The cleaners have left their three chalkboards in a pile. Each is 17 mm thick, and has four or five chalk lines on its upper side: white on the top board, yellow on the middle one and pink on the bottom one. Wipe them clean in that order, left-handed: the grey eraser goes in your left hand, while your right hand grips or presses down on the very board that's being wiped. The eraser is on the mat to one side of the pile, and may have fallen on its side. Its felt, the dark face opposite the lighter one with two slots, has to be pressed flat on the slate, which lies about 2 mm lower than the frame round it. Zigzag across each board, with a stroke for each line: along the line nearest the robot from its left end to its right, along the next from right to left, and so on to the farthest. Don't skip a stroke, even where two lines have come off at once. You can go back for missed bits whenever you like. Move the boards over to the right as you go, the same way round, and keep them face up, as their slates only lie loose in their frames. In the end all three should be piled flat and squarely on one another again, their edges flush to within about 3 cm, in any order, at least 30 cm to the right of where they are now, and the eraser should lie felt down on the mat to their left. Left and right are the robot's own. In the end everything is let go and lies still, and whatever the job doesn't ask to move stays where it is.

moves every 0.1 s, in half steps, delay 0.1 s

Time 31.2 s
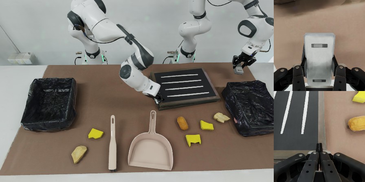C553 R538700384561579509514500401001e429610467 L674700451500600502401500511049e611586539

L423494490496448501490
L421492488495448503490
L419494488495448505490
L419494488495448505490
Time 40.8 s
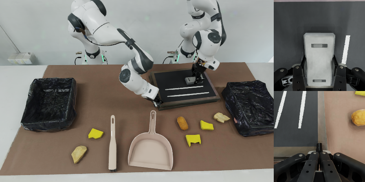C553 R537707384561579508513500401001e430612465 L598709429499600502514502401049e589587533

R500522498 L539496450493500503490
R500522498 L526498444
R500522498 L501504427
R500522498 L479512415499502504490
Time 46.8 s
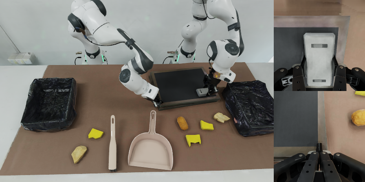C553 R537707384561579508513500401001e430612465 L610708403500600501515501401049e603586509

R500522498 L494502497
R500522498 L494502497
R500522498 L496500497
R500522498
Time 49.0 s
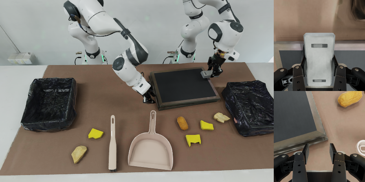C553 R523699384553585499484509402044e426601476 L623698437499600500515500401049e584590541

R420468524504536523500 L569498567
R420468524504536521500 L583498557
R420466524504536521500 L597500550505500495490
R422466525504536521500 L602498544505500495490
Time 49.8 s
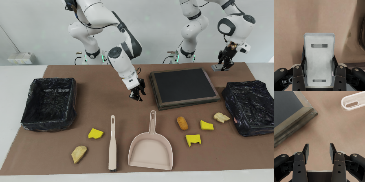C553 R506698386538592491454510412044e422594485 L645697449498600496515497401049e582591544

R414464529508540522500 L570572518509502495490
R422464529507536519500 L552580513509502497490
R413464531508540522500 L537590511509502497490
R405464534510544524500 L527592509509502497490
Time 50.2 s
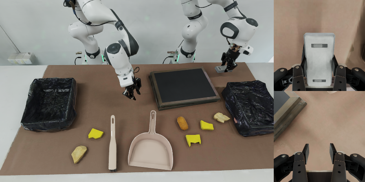C553 R497697388530595488439509422044e421592489 L653705451499600496515496401049e586589539

R394464534510548526500 L521582508509502497490
R390462535510550526500 L517570507509502497490
R388460535509552528500 L513554504509504497490
R388460535509554528500 L513544504507504497490
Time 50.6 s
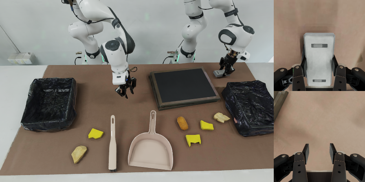C553 R485696390518598489423507437044e418590493 L655716452498600497516497401049e593586532

R388460535509554528500 L511536504507504497490
R389462533509554528500 L511530504507504497490
R391462531507552528500 L509524504507504497490
R392462527505550527500 L509518504507504497490
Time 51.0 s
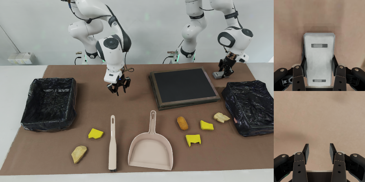C553 R473695393504600493409501458044e416589496 L655720452498600497516498401049e596586529

R402462525504544525500 L509514504507504497526
R409462522504540523500 L509512504507504497526
R422462519503534519500 L511496504507504497526
R432462516501528516500 L511480504507504497522
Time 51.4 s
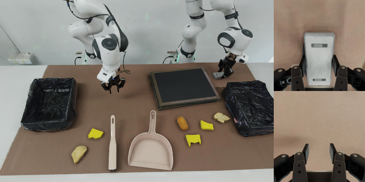C553 R463695395495600498403495475044e415588497 L655720452498600498516498401060e596585529

R445460511498520514500 L510456502505502497509
R456460508496514513500 L508434503505502497500
R464460508496512511500 L494418499505502495505
R466462508496510511500 L478408498505502493505
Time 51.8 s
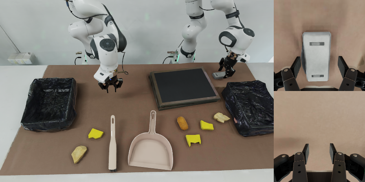C553 R459695396493600500402493482044e414588497 L655716451498600498515498401076e594586530

R466462508496510511500 L453428488506500491505
R468462507496508511500 L431452480504498489500
R475466506497508508500 L431474480504498491500
R483474505497504504500 L423488476504498491500
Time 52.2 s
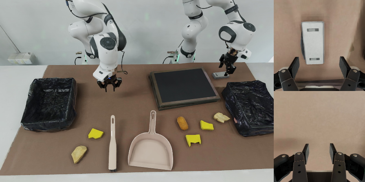C553 R456692397489599499402489485044e414587499 L648706446502600499513499401081e588588536

R491488503 L419496474503496492500
R496502501 L431498480503496494500
R500510500 L439498465503496496500
R502512500 L450494452501494496500
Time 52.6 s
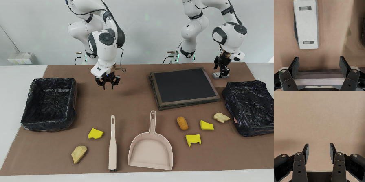C553 R455689397488599499402488486044e413587501 L638707442506600501512500401081e586588537

R502510500 L463494455
R502508498 L473500448
R505506497 L481510446
R505504495 L485516447503496505500
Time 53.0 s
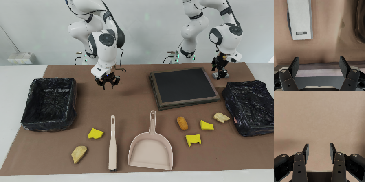C553 R454690398488599499402488486044e413587501 L634706437508600499513498401081e585588536

R505504495 L490524456503496505500
R505504495 L496530465504496503500
R505502495 L501530474
R505502495 L503524480
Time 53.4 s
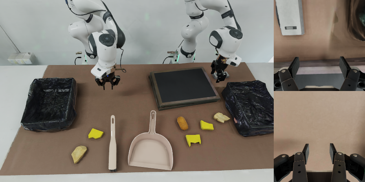C553 R454690398488599499402488486044e413587501 L632708432507600499513498401081e588587531

R503500496 L505520485
L506520489
L506518491
L506518491
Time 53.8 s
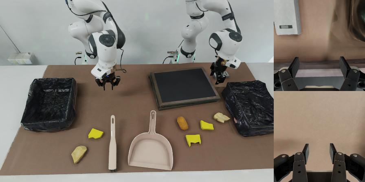C553 R455690397488599499402488486044e413587500 L632711431506600499513498401081e590586528

L507518493
L507516493
L507512495
L507510495
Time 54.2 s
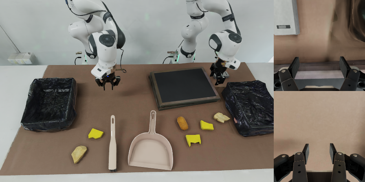C553 R455690397488599499402488486044e413587500 L632712431506600499513499401081e591586527

L507508495
L507506495
L507506495
L505506495
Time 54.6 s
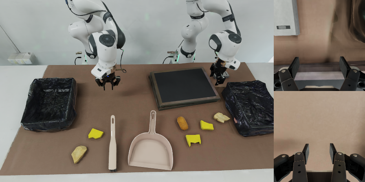C553 R455690397488599499402488486044e413587501 L632713431506600500514499401081e592586526

L503504494
L501502494
hold
hold
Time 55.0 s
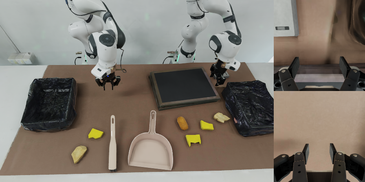C553 R455690397488599498402488486044e413587501 L633714430507600501515500401081e592586525

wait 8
L493498503500500502500
L487498502
L482498501499500504500
L475498502
L466498498501500508500
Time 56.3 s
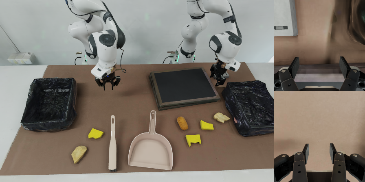C553 R455690397488599498402488486044e413587500 L632714430507600501514500401081e593586524

L458498497500500510500
L446498495500500514500
L439498491497500516500
L429498489497502518500
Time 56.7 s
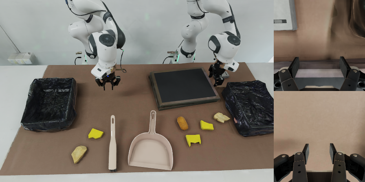C553 R455690397488599498402488485044e413587500 L629714429505600501514500401081e593586525

L417498487498504520500
L405500487498504522500
L397500486498506524500
L391500485498506520500
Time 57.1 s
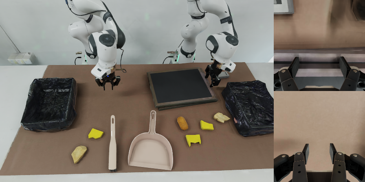C553 R455690397488599499402488485044e413587500 L621714428499600499514500401081e593586525

L387500482499506516500
L385500484500506512500
L381502483500504510500
L381502483502502511500
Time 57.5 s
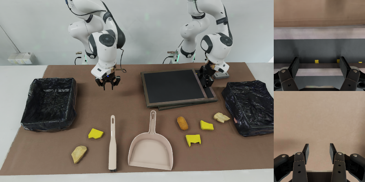C553 R455690397488599499402488485044e413587500 L608714426495600498512499401081e592586526

L381502483502502511500
L381502483502502511500
L381504483502502511500
L385504486502500511500
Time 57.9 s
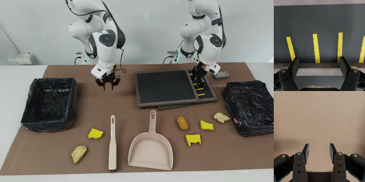C553 R455690397488599499402488485044e413587500 L595714424496600499510499401081e591586526

L389504486502500511500
L399504488502500511500
L405504487500500510500
L411504488500500510500
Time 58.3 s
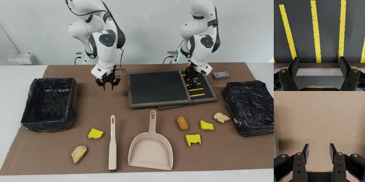C553 R455690397488599499402488485044e413587500 L583713422495600499509499400081e591586525

L413504489500500510500
L407504488501500508500
L403506487501500508500
L393506487501500508500
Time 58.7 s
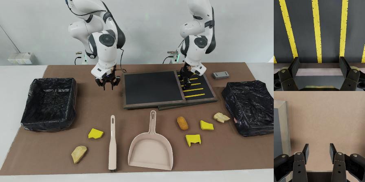C553 R455690397488599499402488485044e413587500 L573713421495600499509499400081e590586523

L389506486503500509500
L386508488503500509500
L387506486503502509500
L391504485501502508500
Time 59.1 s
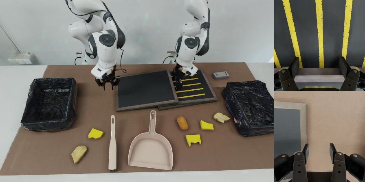C553 R455690397488599499402488485044e413587500 L560714420494600499510499400081e591586520

L393504485501500506500
L399504486503500507500
L402504489503500509500
L412504491503500509500
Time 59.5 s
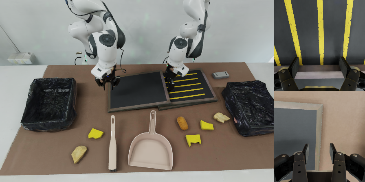C553 R455690397488599499402488485044e413587500 L547713419495600498510498401081e593587513

L418506492503500509500
L428506493503500509500
L434506494505500509500
L478500498505500509500
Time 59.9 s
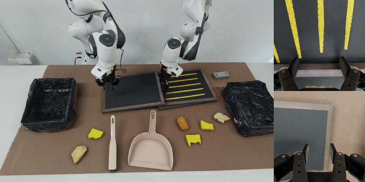C553 R455690397488599499402488485044e413587500 L540713418495600498510498401081e595587508

L520496503505500509500
L527496507503500507500
L545472508
L561450513
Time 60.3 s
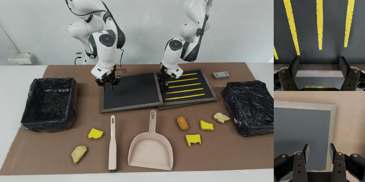C553 R455690397488599499402488485044e413587500 L540713417490600500511501401081e595587508

L573430515
L564438515497502495500
L571444525495502495495
L573452533496502497495
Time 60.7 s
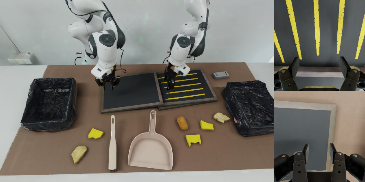C553 R455690397488599499402488485044e413587500 L549705417491600500511501401081e592587517

L584456539498502500495
L567466534
R512502502 L568478539
R523504506 L569490545498502500500
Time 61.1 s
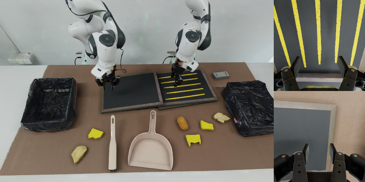C553 R455690397488599499402488485044e413587500 L559701419492600500511501401076e589587525

R531504508 L580498551
R529504507 L565498544
R537504509 L567496544
R545504510500508500500 L569496547
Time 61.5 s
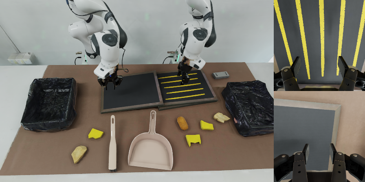C553 R458690398488599499402488483044e414587500 L570701423494600501512501401076e588587531

R552506513500508500500 L578496550497502504500
R545506512500508500500 L561494545
R551506513500508500500 L563494546495502503500
R558506514500508500500 L565494546496502501500
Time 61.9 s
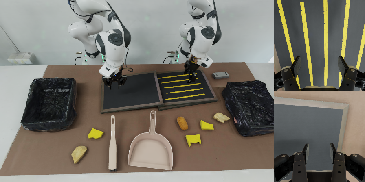C553 R465691400488599499402488484044e416588499 L582702427495600501512502401076e587588536

R568506516500508500500 L574496550e495514560
R558506514500508500500 L561496543e497512552
R564508515500508500500 L565496544
R568508516498508500500 L569498545498504502500
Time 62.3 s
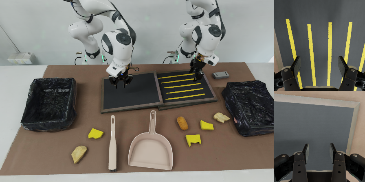C553 R474692402488599499402488484044e418589497 L594703432495600500513501401076e587589541

R580510518498508500500 L581498549498504500500
R567508514500506500500 L568498542
R569508514500506500500 L572498543
R571508513500508500500 L575498544498504498500
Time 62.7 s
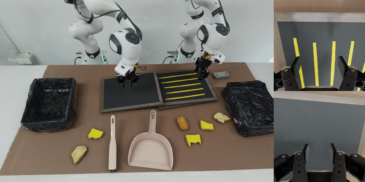C553 R485693405488599499402488485044e422590495 L605703436495600500514501401076e587589544

R580508516498508502500 L587498548
R567506514498508502500 L570496541
R571508515498506502500 L572496541498502500500
R571508511498506502500 L574498544
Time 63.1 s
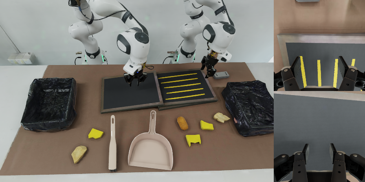C553 R495694408489599500402489486044e425592493 L615704440496600501514501401076e586590545

R579508512498506502500 L583498547
R564506507497506504500 L566498540
R566508508497506504500 L568500540498504500500
R570508506495506503500 L570500541
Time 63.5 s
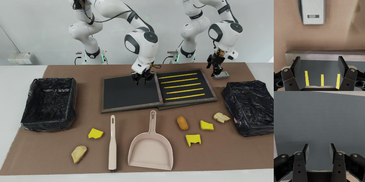C553 R507695412489599501402489486044e430595490 L628704445497600501515502401076e586590544

R578508508495508503500 L582500543496504497500
R562506503495506503500 L565500536
R559506500493506505500 L567502534
R557506498493506505500 L571504535496504497500
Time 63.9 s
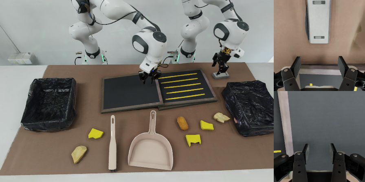C553 R517697415489599502401490487044e435598487 L639705450498600502515502401076e586590543

R563504501493506503500 L583506537
R551502499493506503500 L566506530
R547510498493506503500 L561512525
R541514495493506503500 L555516522
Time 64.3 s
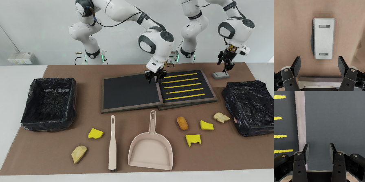C553 R525698417489599502401490488044e439601485 L650704454500600501516501401076e586589542

R537518496495506503500 L553518520498504500500
R533516496495504503500 L546518516
R522520492493504503500 L533522510
R514520488493504503500 L521526506
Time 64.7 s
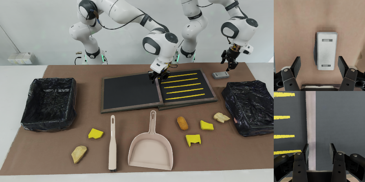C553 R531701418489599502401489488044e442604483 L658706457501600501516500401076e587589540

R506520487493506503500 L514526502
R506518487493506503500 L510526502
R504516487492504501500 L508524503
R506516487492504501500 L506518503
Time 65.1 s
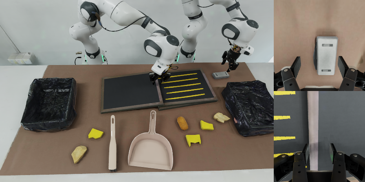C553 R531704419488599503401488488044e444606482 L659708457501600501516501401076e589588538

R506516487492504501500 L505514505
R506516487490504498500 L503510505
R507512485490504498500 L503510505
R506508487490504498500 L503510505
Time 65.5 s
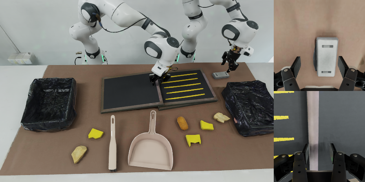C553 R531706419487599503401488488044e444606482 L659709457501600501516501401076e590587537

R504504487490504498500 L503510505
R504502487490504498500 L504508503
R504502489490504498500 L502506502
R504502489490504498500
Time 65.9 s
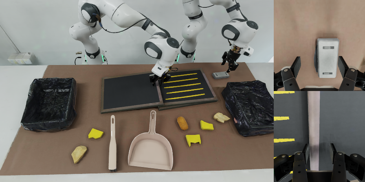C553 R531707418488599503401488488044e444607481 L660709458500600500515500401076e590587537

R501502492494504499500
R498504498
R496504499 L496498497
R496502499 L496498497
